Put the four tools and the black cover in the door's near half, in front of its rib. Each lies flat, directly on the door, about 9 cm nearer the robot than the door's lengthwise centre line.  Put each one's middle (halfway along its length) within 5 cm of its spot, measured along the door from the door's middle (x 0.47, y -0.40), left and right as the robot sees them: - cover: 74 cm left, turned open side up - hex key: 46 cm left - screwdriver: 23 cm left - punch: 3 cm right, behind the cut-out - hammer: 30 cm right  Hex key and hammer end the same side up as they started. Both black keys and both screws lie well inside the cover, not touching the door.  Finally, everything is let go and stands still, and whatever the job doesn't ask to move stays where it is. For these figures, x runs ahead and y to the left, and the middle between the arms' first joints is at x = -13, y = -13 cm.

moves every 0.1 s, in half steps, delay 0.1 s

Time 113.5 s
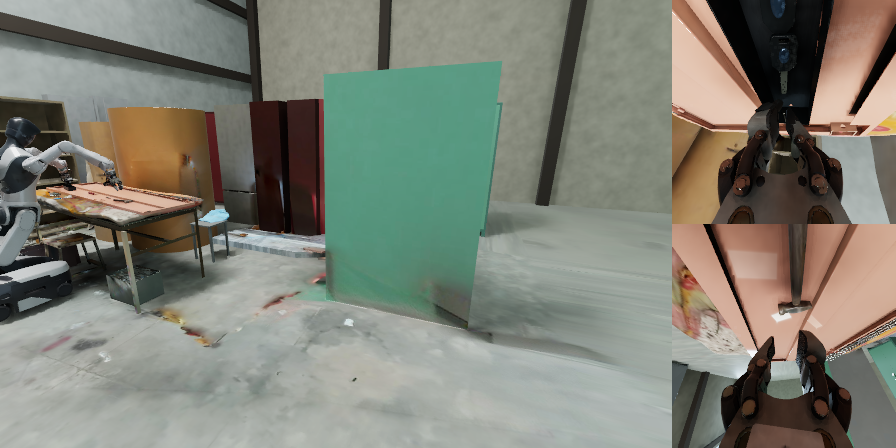C516 R000635999530595499535490593031e000529970 L000641999488594530429513431004e000548999

L499518503
L498514501
L500514500
L500516500
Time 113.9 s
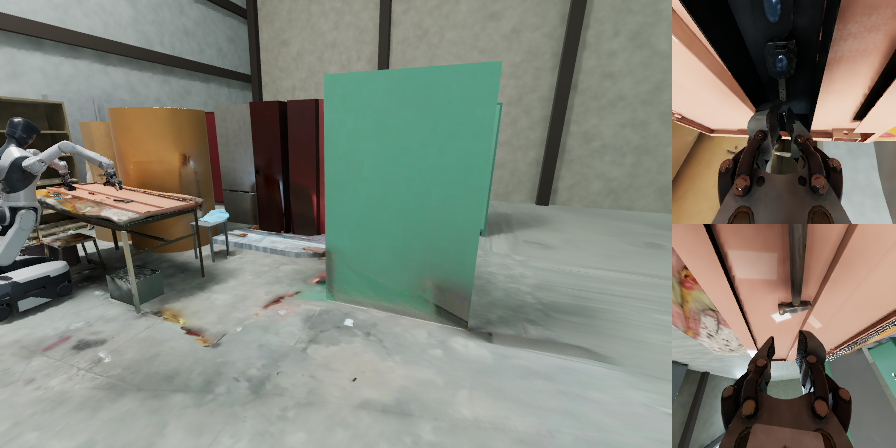C516 R000635999530595499535490593031e000529970 L000645999488594531428513432004e000552999

L501514502
L501512502
L500512500
L500512500
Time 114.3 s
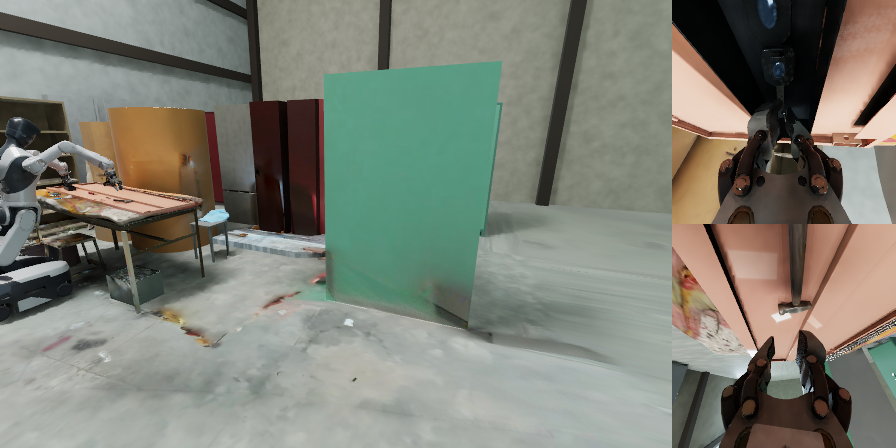C516 R000635999530595499535490593031e000529970 L000648999488595530428513432004e000553999

L500508500
hold
hold
hold
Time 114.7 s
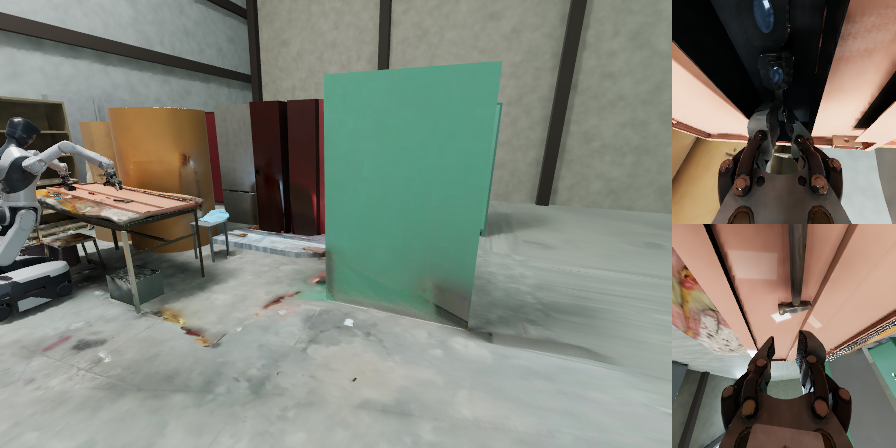C516 R000635999530595499535490593031e000529970 L000649999488595530428513432004e000554999

hold
L501500502500500500514
L501500502500500500507
hold
hold
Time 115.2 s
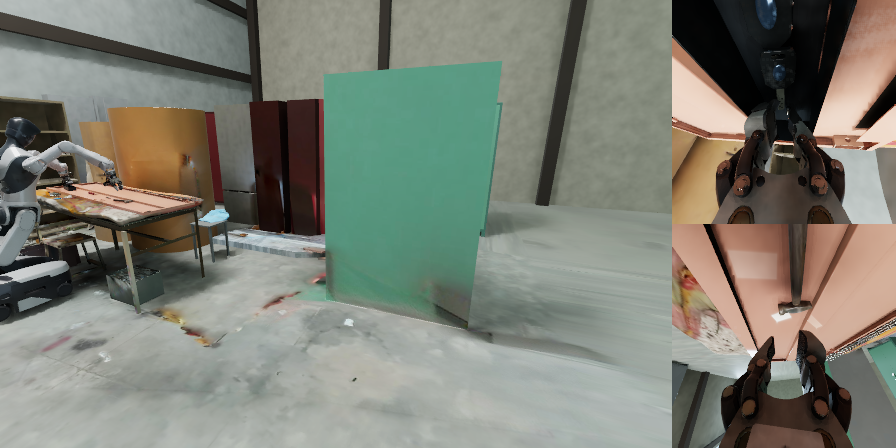C516 R000635999530595499535490593031e000529970 L000649999488594531428513432011e000554999

hold
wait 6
L500472500
L500442500
L503428494501506502524
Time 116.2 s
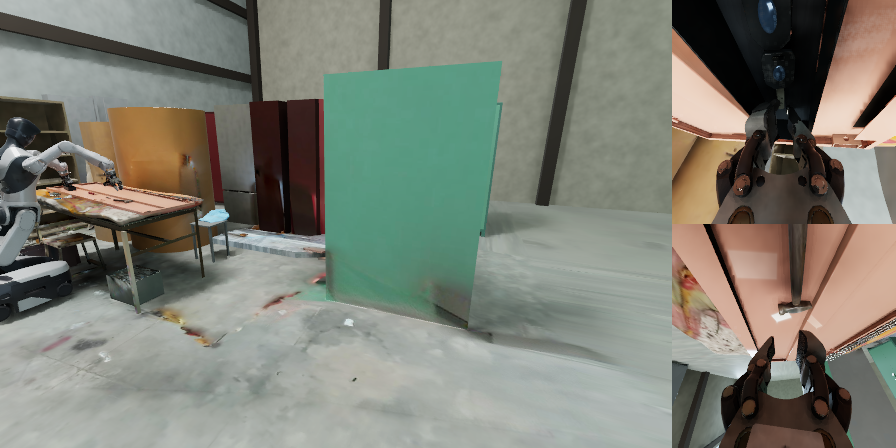C516 R000635999530595499535490593031e000529970 L000646999488595530428513432010e000552999

L506432481499510503524
L515454459496520502515
L523470445496528500500
L522482434494528501500
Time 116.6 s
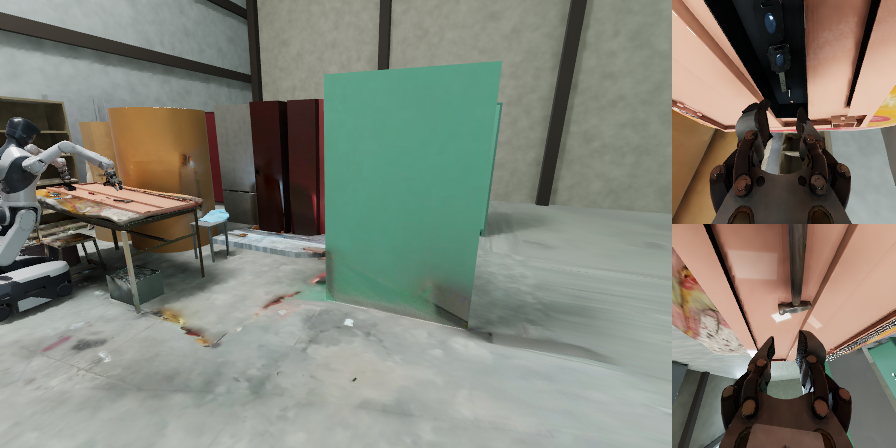C516 R000635999530595499535490593031e000529970 L000635999490595530421511440033e000538999

L523484436494528501500
L525488435494530501500
L525490435495530503500
L524494433496530505500
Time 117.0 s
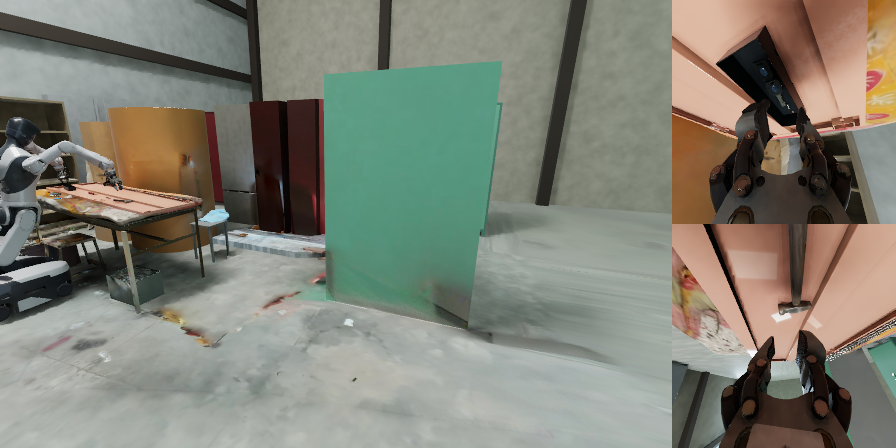C516 R000635999530595499535490593031e000529970 L000633999496596527409508458034e000527999

L525496435496530505500
L524498433495530503500
L525498435496530502500
L525500435496530505500
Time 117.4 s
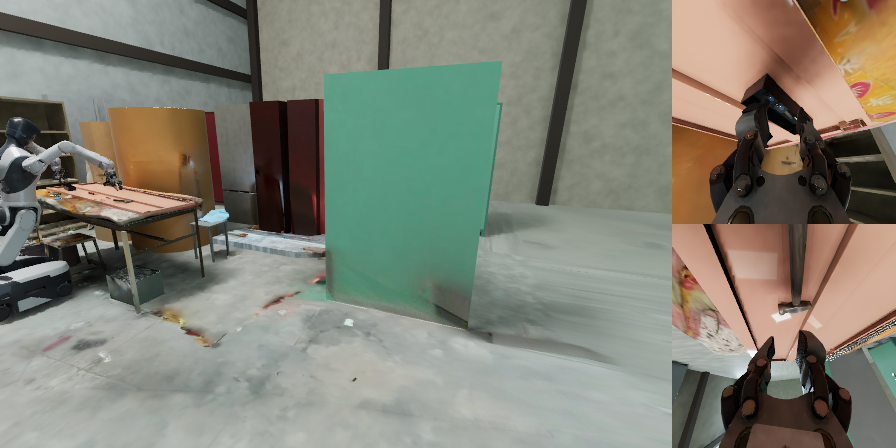C516 R000635999530595499535490593031e000529970 L000633999499597525402504479034e000519999

L527502434497530506500
L527504434498530505500
L527504434496530505500
L527504434496530505500
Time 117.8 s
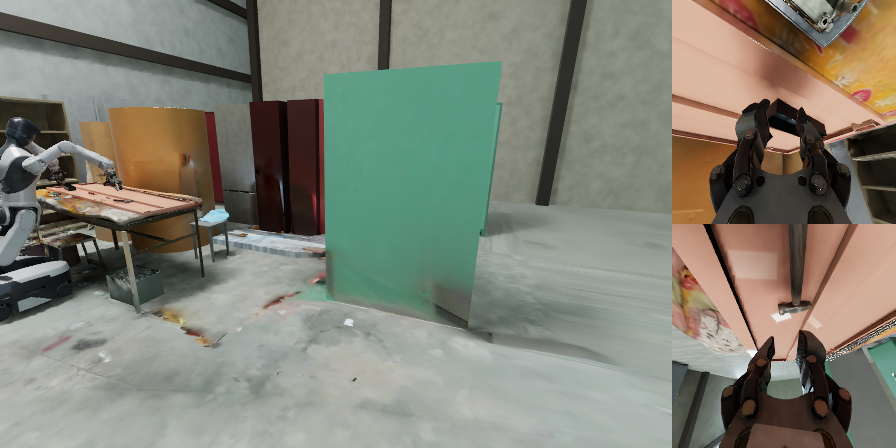C516 R000635999530595499535490593031e000529970 L000633999500598522400500501034e000514999

L529506435496530505500
L528506433496532505500
L528506433497532504500
L527508434497530504500
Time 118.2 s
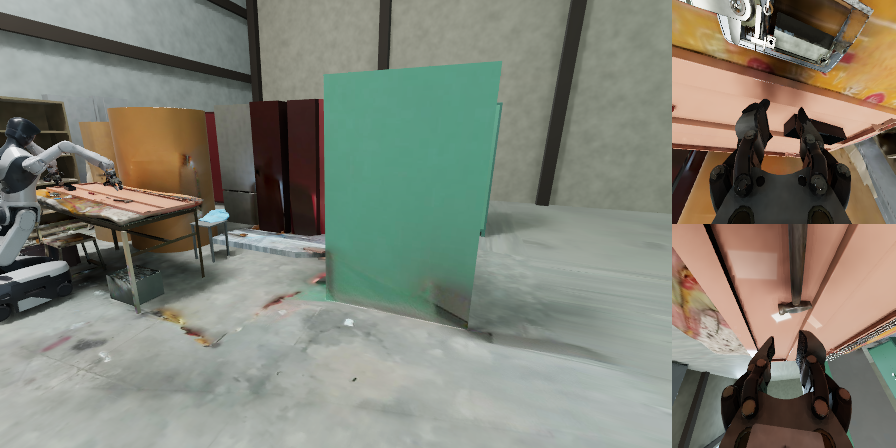C516 R000635999530595499535490593031e000529970 L000635999502598519403497523034e000510999

L528508433496530505500
L529508435497530506500
L529510435498532505500
L527512434497532504500
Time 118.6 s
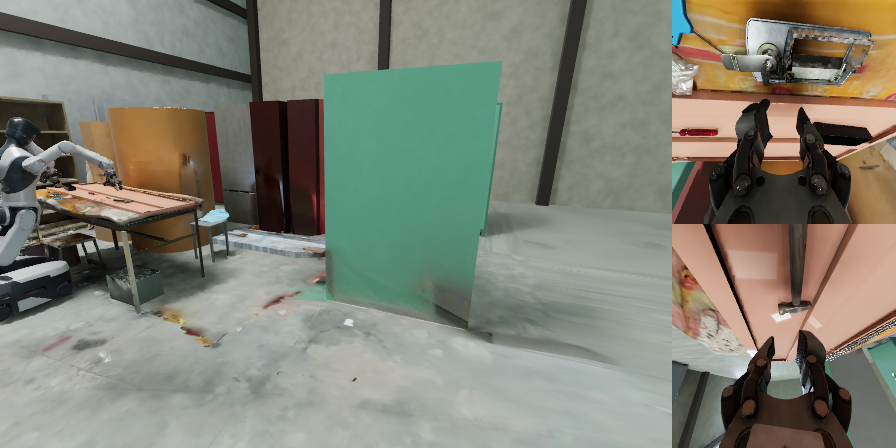C516 R000635999530595499535490593031e000529970 L000637999502599516410494544034e000507999

L527514434497530504500
L527514434498530505500
L527516434498530505500
L528518436498530505500
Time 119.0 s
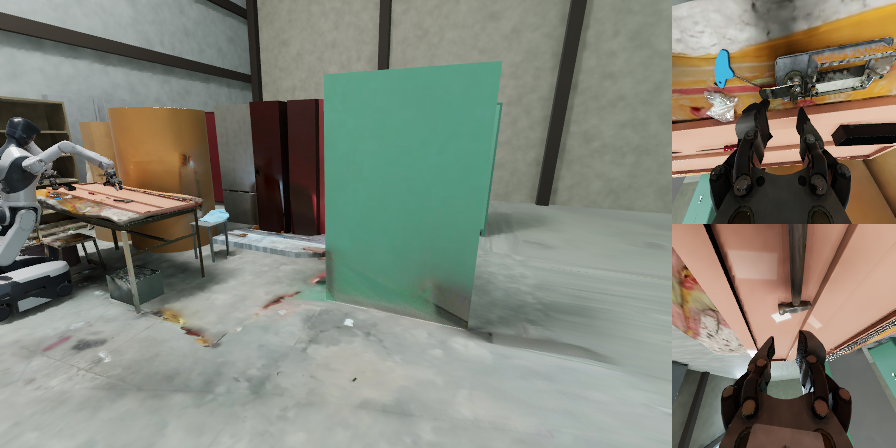C516 R000635999530595499535490593031e000529970 L000640999502599515422492562034e000506999

L525522435499530507500
L522524439499528507500
L518520448498524505500
L515516459499520503500
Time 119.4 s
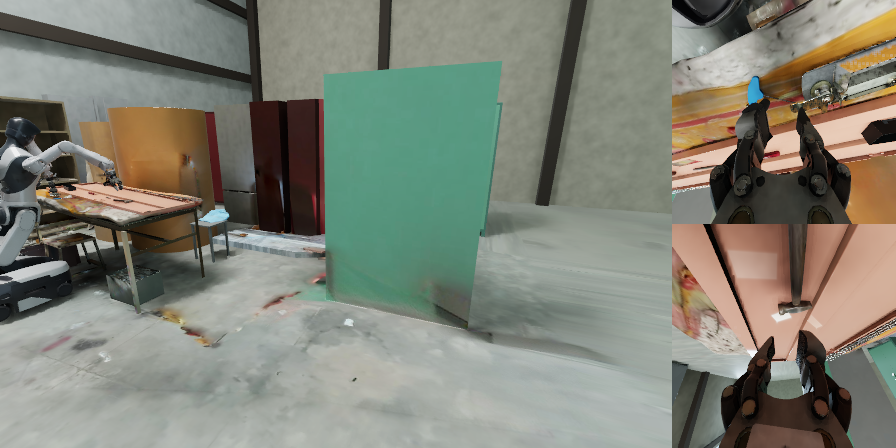C516 R000635999530595499535490593031e000529970 L000644999500599515436489576034e000507999

L507510474500510500500
L504508478499508503500
L507508478499510503500
L509508477499510503500
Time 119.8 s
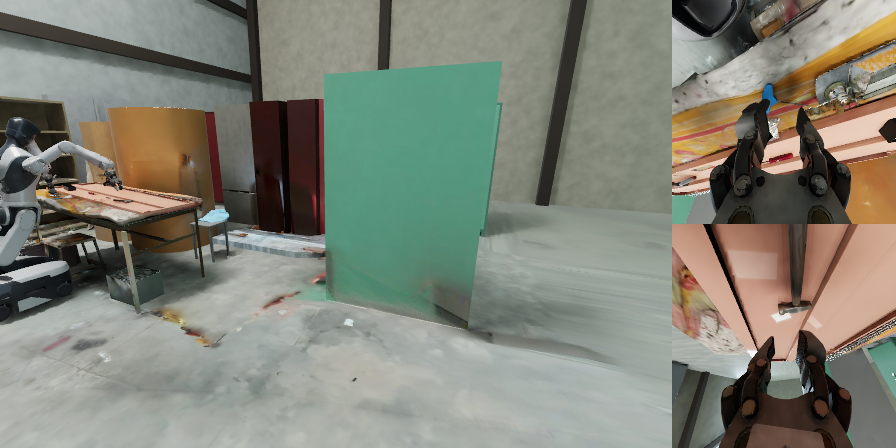C516 R000635999530595499535490593031e000529970 L000646999500599515443488581034e000508999

L504506482500508500500
L503506485500506500500
L502506486499504503500
L504504487498506501500
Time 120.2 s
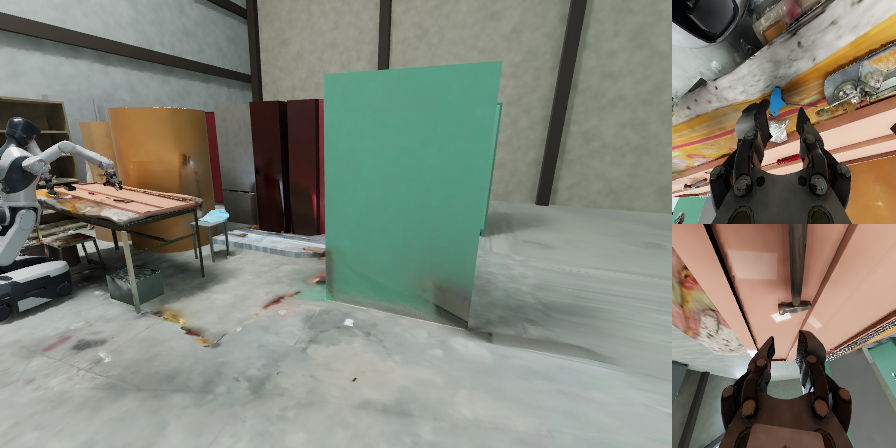C516 R000635999530595499535490593031e000529970 L000647999500599515448487584034e000509999

L502504487
L502504487500504500500
L502504490
L499502494
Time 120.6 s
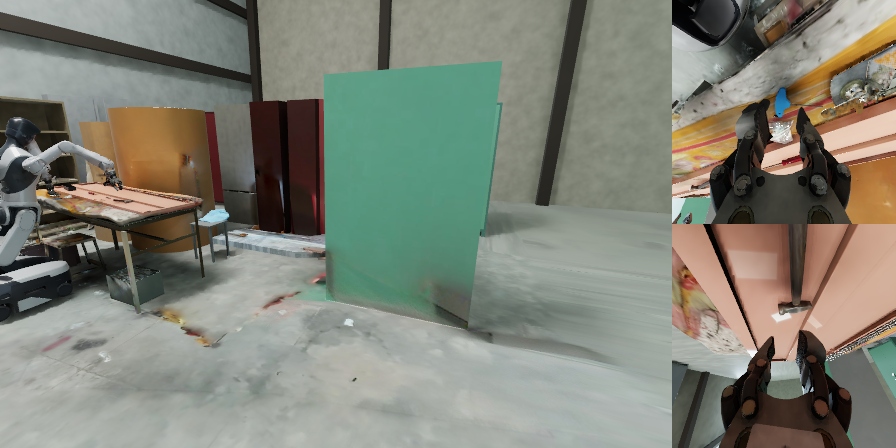C516 R000635999530595499535490593031e000529970 L000648999500599515450487586034e000509999

hold
hold
hold
hold
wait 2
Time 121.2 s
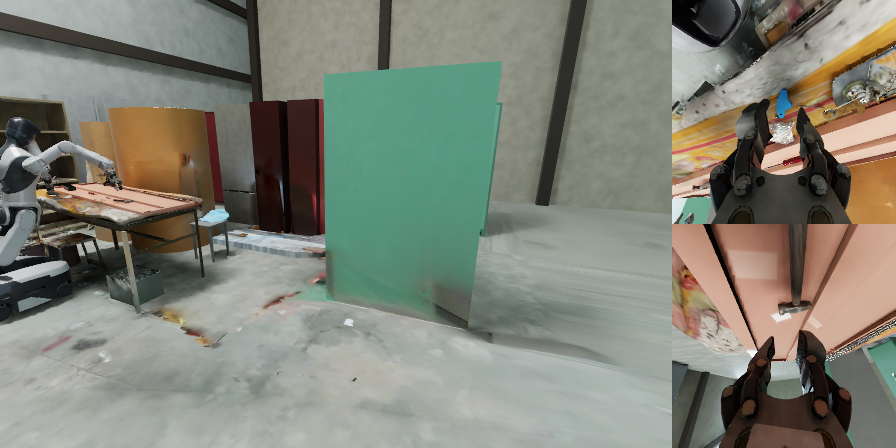C516 R000635999530595499535490593031e000529970 L000648999500599515451487586034e000510999

hold
L501518502
L500536504
L497546504
L497546504
L497540504
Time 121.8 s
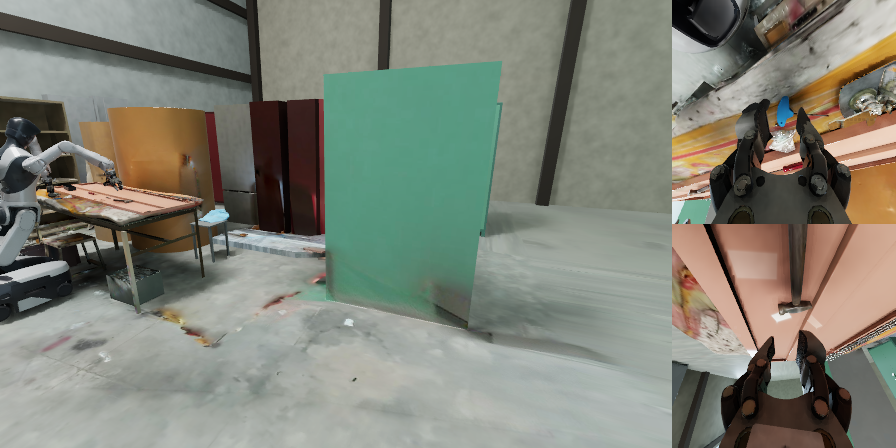C516 R000635999530595499535490593031e000529970 L000655999500599515450487586034e000515999

L498532505
L500522504
L500514504
L500506504503500501466
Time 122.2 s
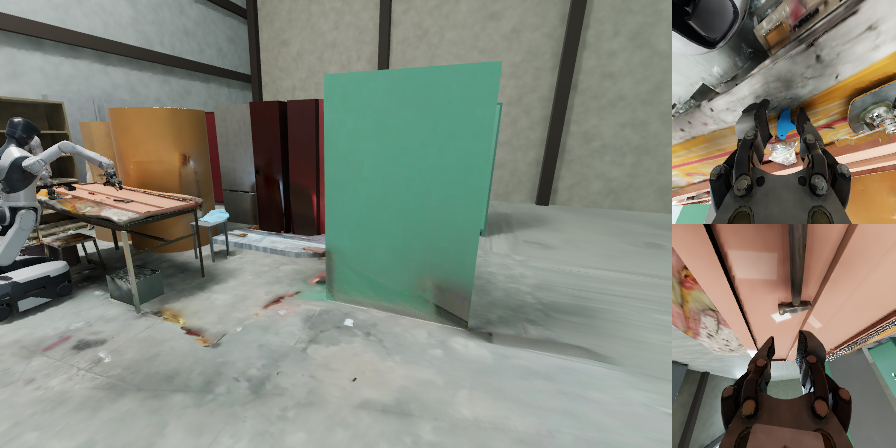C516 R000635999530595499535490593031e000529970 L000660999500599514450488586034e000520999

L500504504503500501466
L497502511503500501479
L496502513504500503484
L494502514504498503484
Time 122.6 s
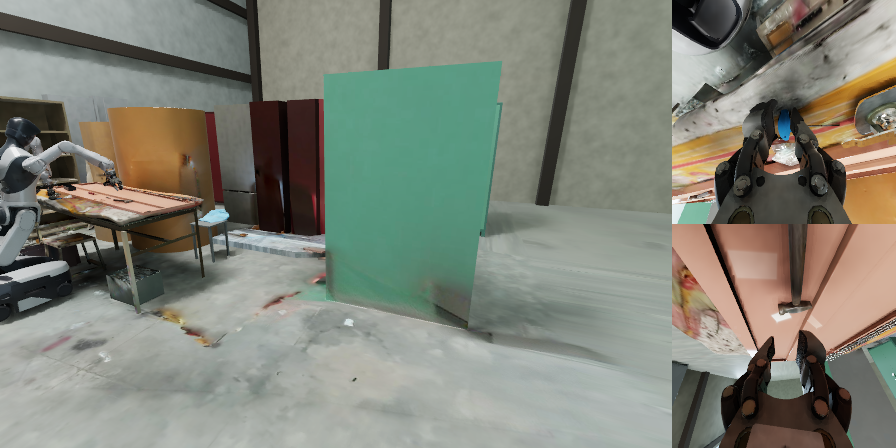C516 R000635999530595499535490593031e000529970 L000661999501599513451489586017e000520999

L494502514504498503484
L493496522503514501490
L491492530503532501490
L490482528505520502490
L496476513
L499466503
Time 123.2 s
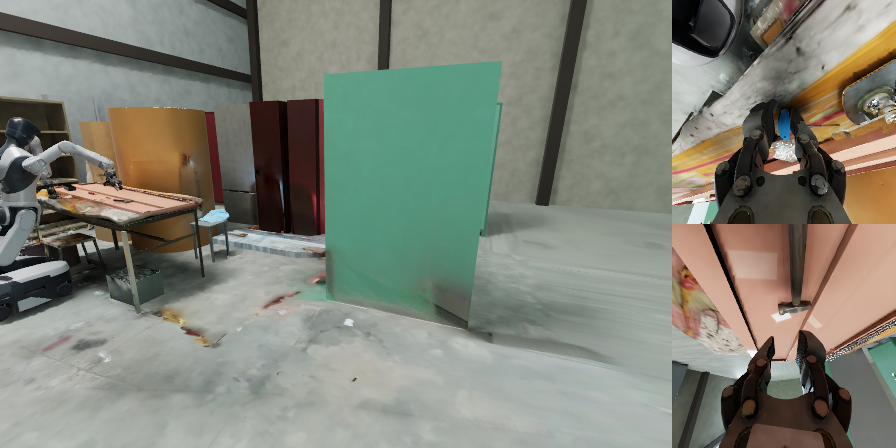C516 R000635999530595499535490593031e000529970 L000658999502599515463487592016e000518999

L502460499
L504456503
L504456503
L504472503
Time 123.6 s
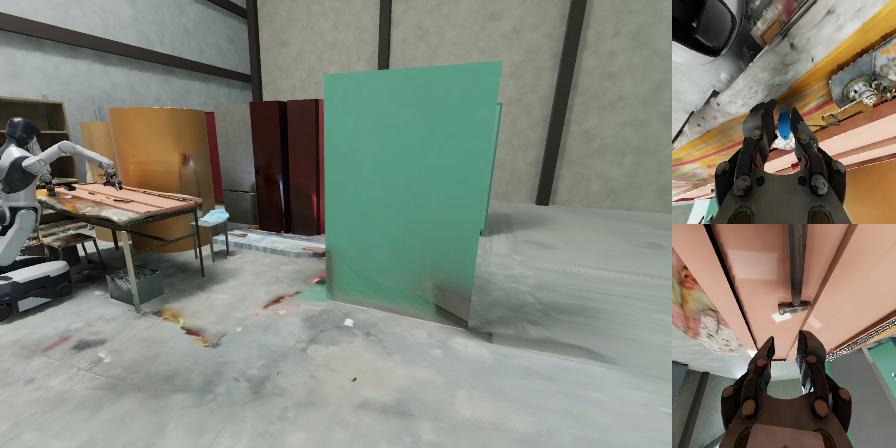C516 R000635999530595499535490593031e000529970 L000651999502599515463487592016e000512999

L503490501
hold
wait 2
L510484524498498501490
L520470548
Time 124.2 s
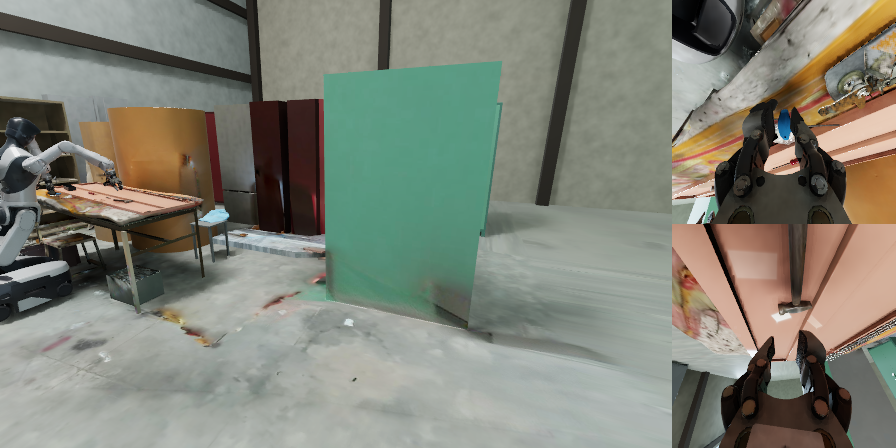C516 R000635999530595499535490593031e000529970 L000648999501599514462487592016e000509999

L530464570500496500490
L527466569499494498490
L528474571499494498490
L528480571
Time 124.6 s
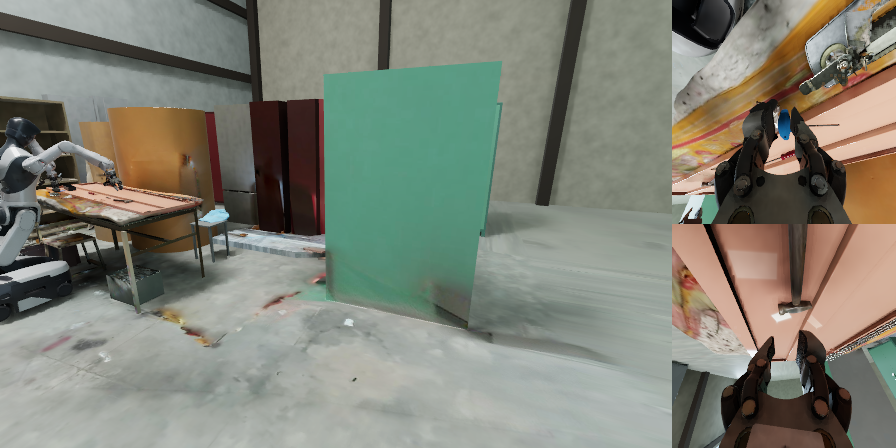C516 R000635999530595499535490593031e000529970 L000642999501599512460490591016e000508999

L528486571498496501490
L526490572496494502490
L528494571497494499490
L528498571497494499490
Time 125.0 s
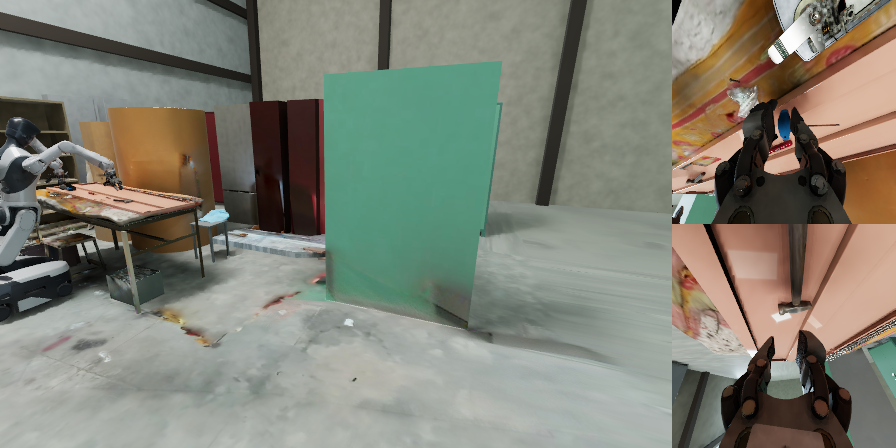C516 R000635999530595499535490593031e000529970 L000639999500600510457491590016e000511999

L527502569496494502490
L527504569496494502490
L527508569497494499490
L527514569497496499490
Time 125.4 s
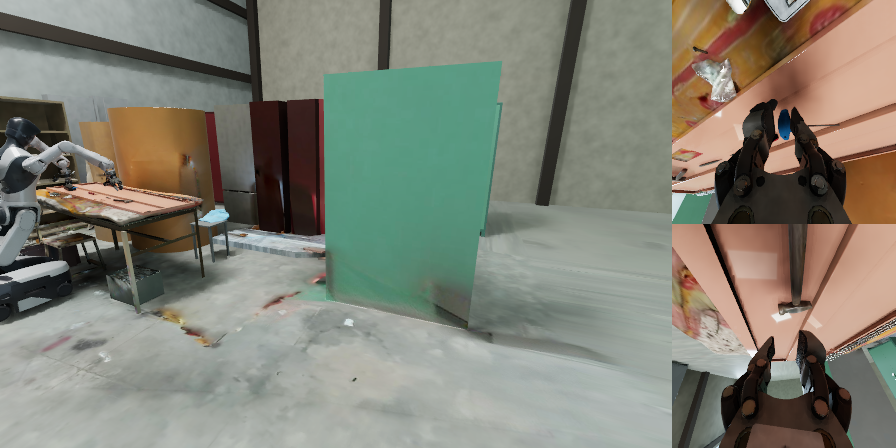C516 R000635999530595499535490593031e000529970 L000639999499600507454494588016e000518999

L525522566496496502490
L522526559498494501490
L515520537
L508526523
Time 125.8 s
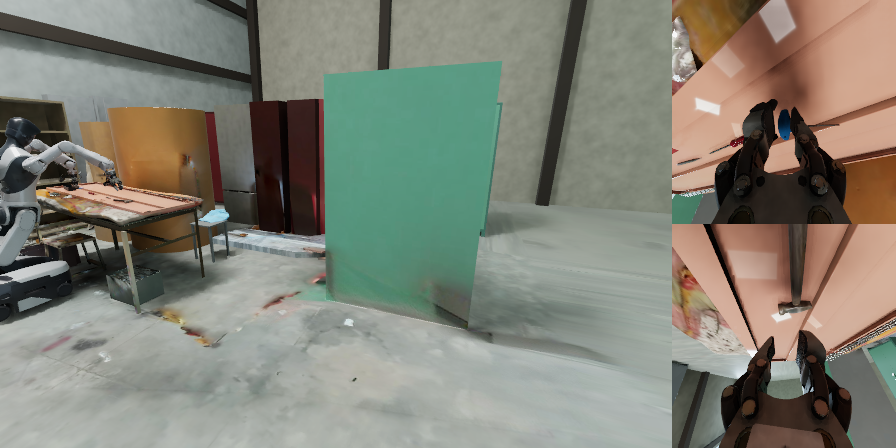C516 R000635999530595499535490593031e000529970 L000642999499600505451495587016e000529999

L507530519498500501490
L507532517
L506526515
L502516508498498501490
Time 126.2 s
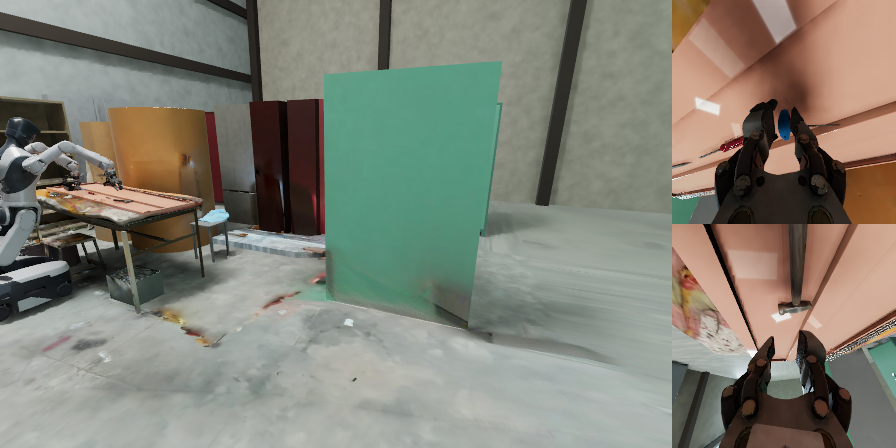C516 R000635999530595499535490593031e000529970 L000648999498600504451496587016e000535999

L499514503
L501514502
L500516500
L501514502
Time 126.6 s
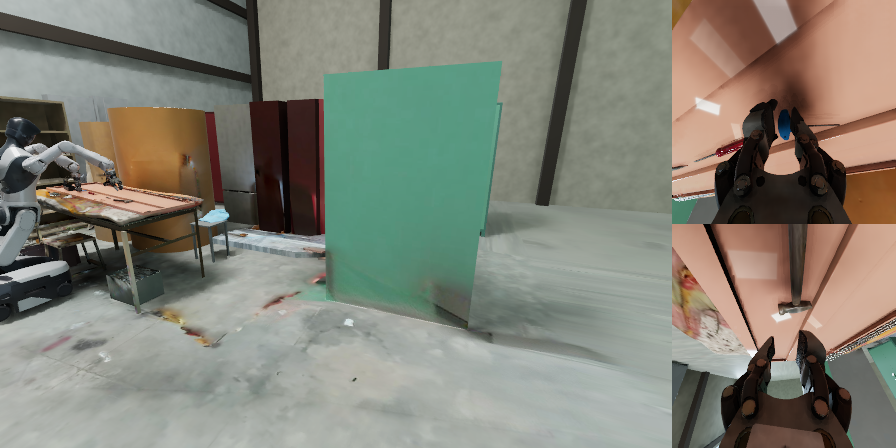C516 R000635999530595499535490593031e000529970 L000650999498600503450497586016e000538999

L499512503
L499512503
L499512503
L499508503
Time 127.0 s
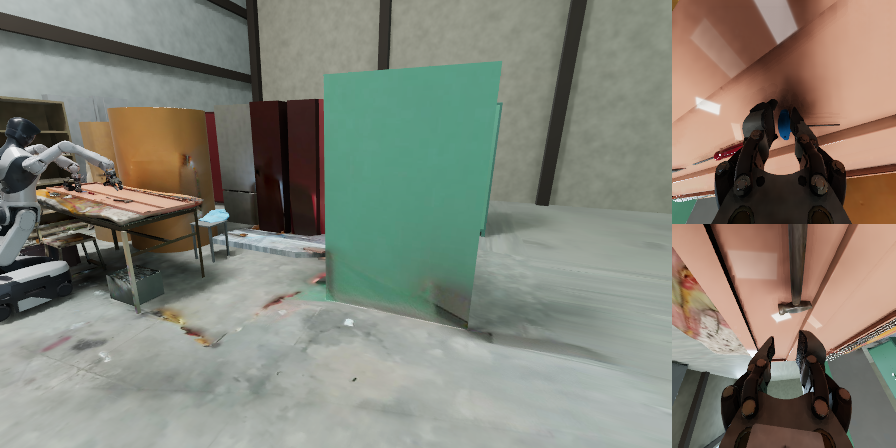C516 R000635999530595499535490593031e000529970 L000653999498600502450497586016e000540999

L499504503
L500502504
L500502504
hold
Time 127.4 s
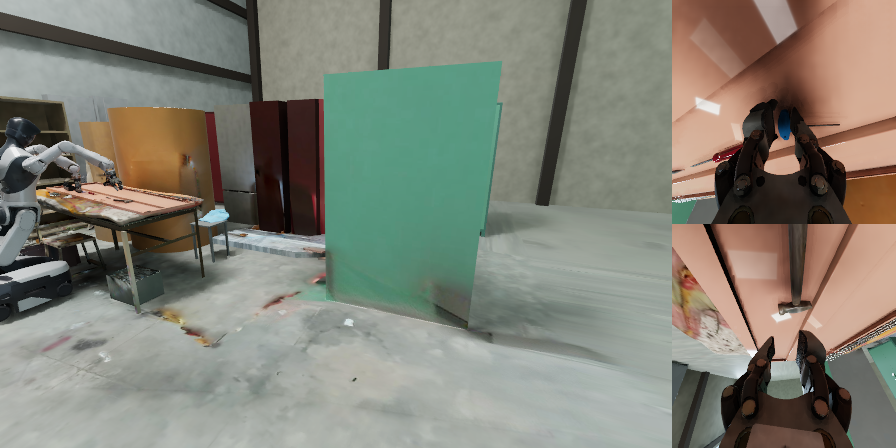C516 R000635999530595499535490593031e000529970 L000654999498600503450497586016e000540999

L498500501502500499514
L498500501502500499512
L497498499500500500509
hold
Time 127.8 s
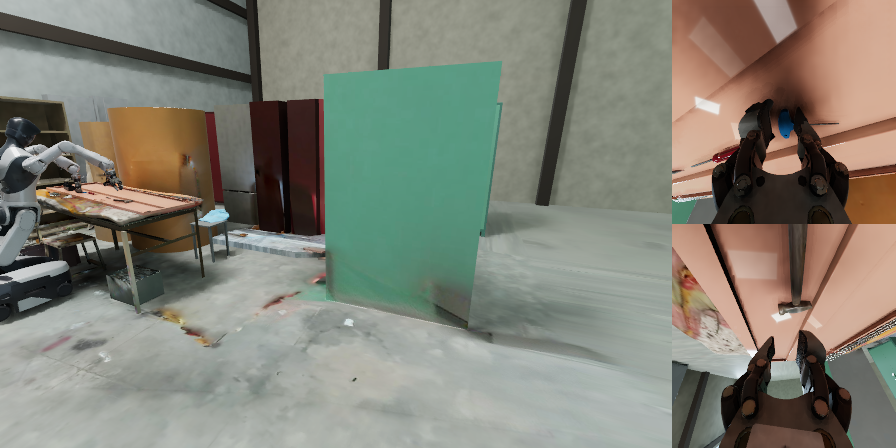C516 R000635999530595499535490593031e000529970 L000654999499600503450496586027e000540999

hold
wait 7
L499472498
L501444497
L502442483501484497484
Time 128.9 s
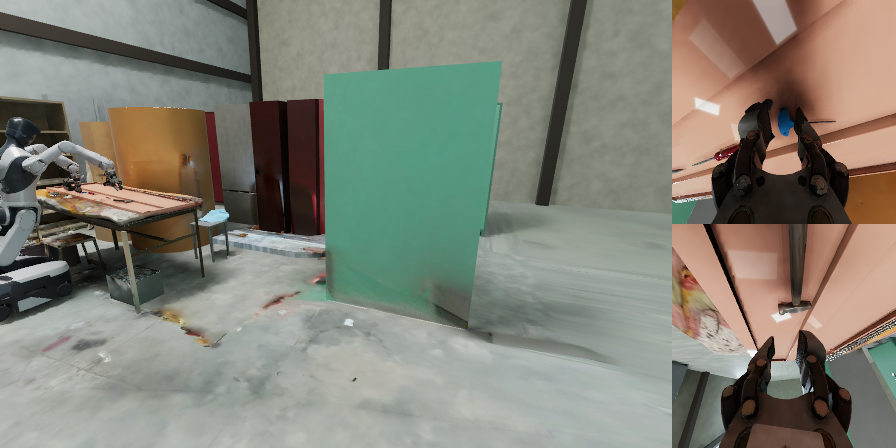C516 R000635999530595499535490593031e000529970 L000650999498600503450496586027e000537999

L503458462502468495484
L498478449499464494490
L500488448499464494500
L497496447502464495500
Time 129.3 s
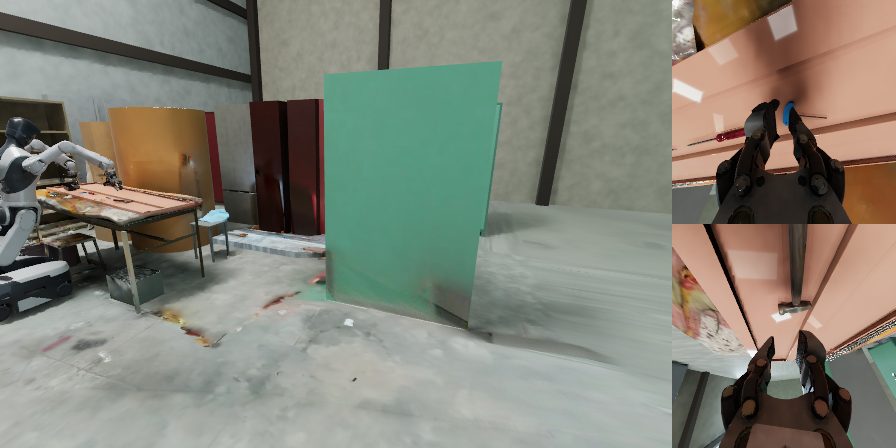C516 R000635999530595499535490593031e000529970 L000643999500600504432497573012e000528999

L499498446502464495500
L498498445502464495500
L499498446502462495500
L499500446502462495500
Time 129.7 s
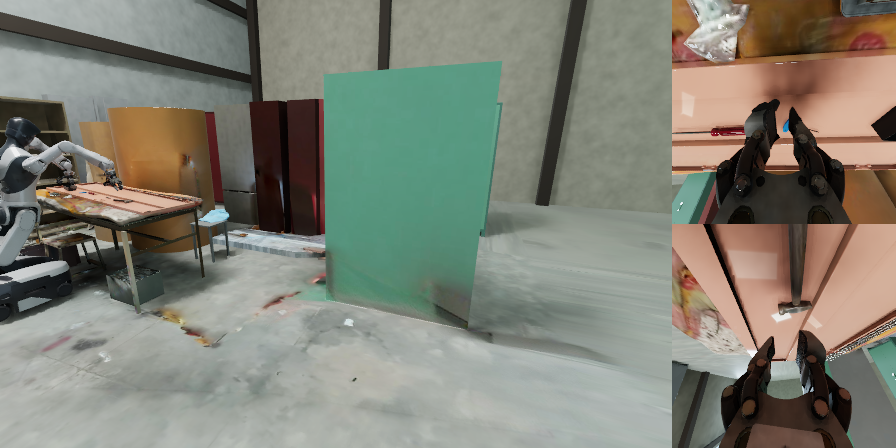C516 R000635999530595499535490593031e000529970 L000643999502600506414498551012e000522999

L498502449502464495500
L497502447502464495500
L497502447502464495500
L499502446502464495500
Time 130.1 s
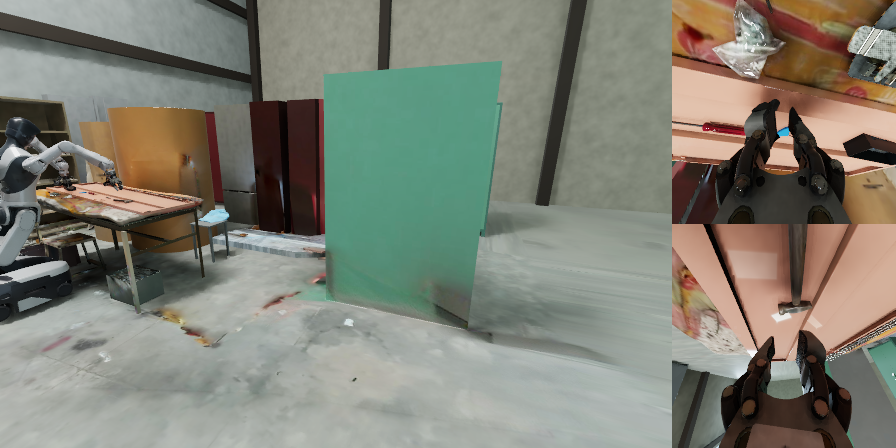C516 R000635999530595499535490593031e000529970 L000643999503600509403501525012e000518999

L497504447503464496500
L497504447503464496500
L497506447503464496500
L495506446504464498500
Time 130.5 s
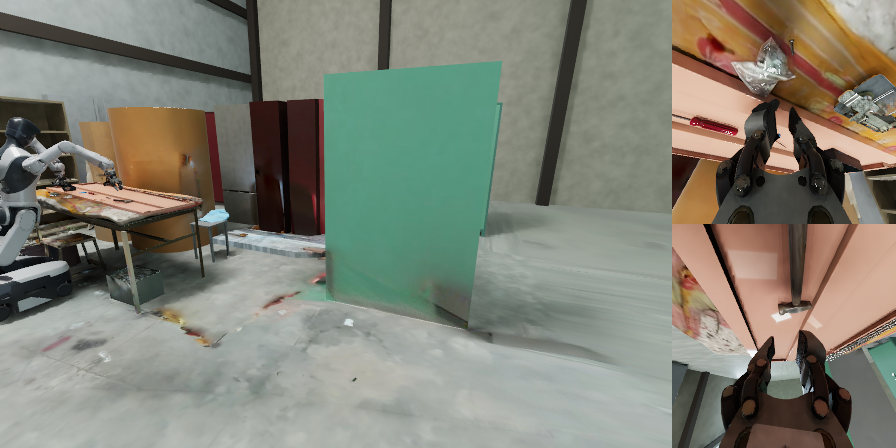C516 R000635999530595499535490593031e000529970 L000644999503599513400504497011e000516999

L495506446504464498500
L497508452504468498500
L497508459504472498500
L498508465502478499500
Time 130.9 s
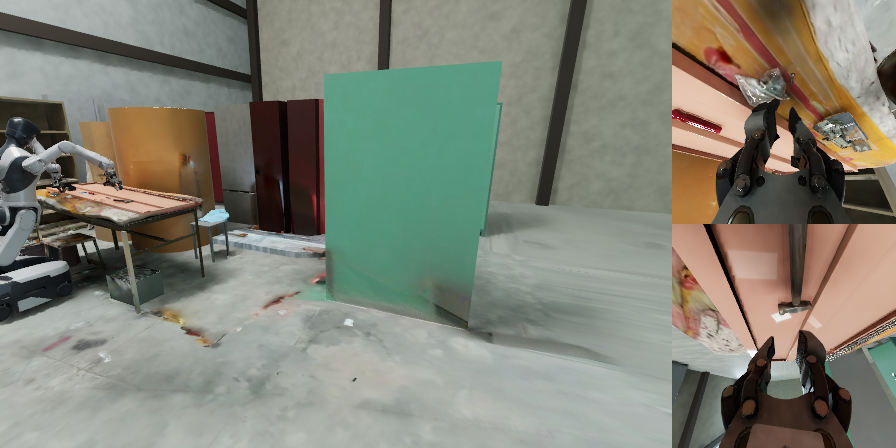C516 R000635999530595499535490593031e000529970 L000646999501599516404506471011e000514999

L499504480500490500500
L501504484502492499500
L501504484503488501500
L499506480501488502500
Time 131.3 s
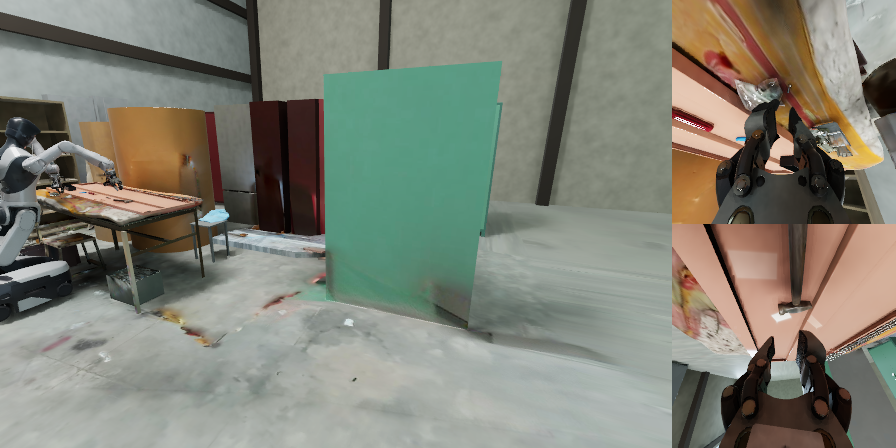C516 R000635999530595499535490593031e000529970 L000647999500598518408507461011e000514999

L500504487500490500500
L497504486500492500500
L500504487502492499500
L499506485500494500500
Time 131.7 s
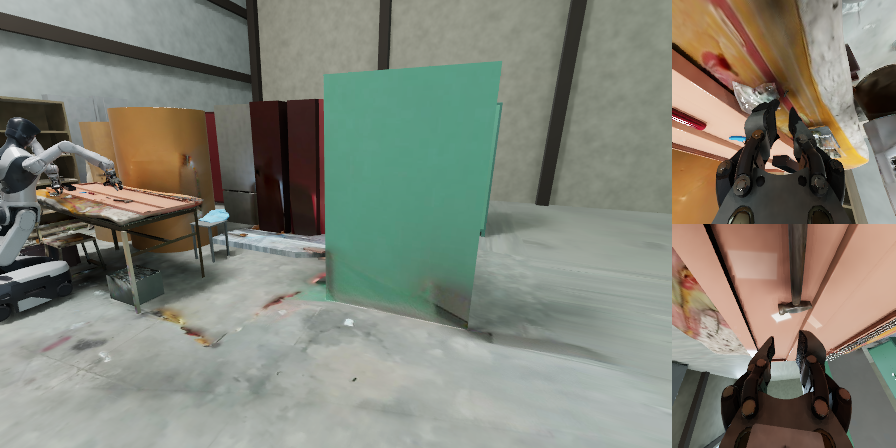C516 R000635999530595499535490593031e000529970 L000647999499598519411508455011e000515999

L499506485500494500500
L499504489
L499502494
hold
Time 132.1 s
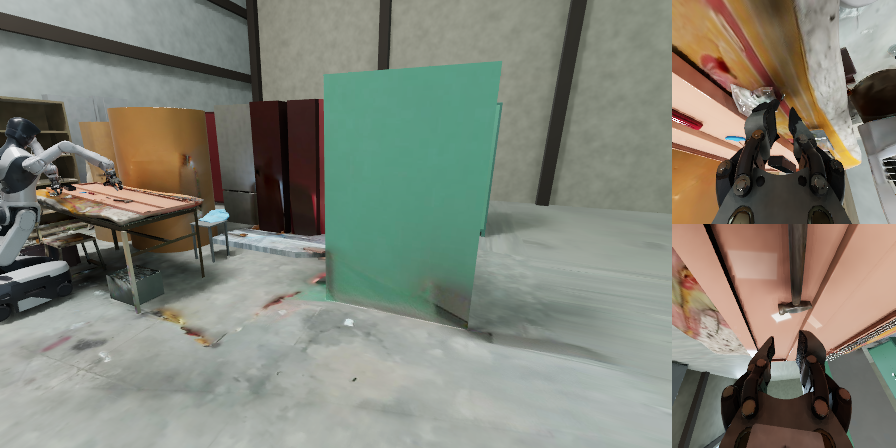C516 R000635999530595499535490593031e000529970 L000648999499598519413508452011e000515999

hold
L500518500
L499536503500502500500
L497544506
L497544506500502500500
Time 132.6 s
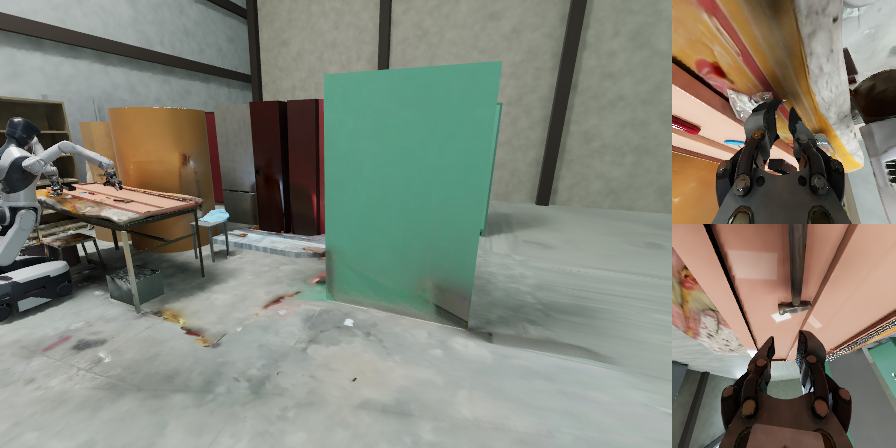C516 R000635999530595499535490593031e000529970 L000652999499598519412508452011e000518999

L500538504
L500534504
L500524504
L499516503
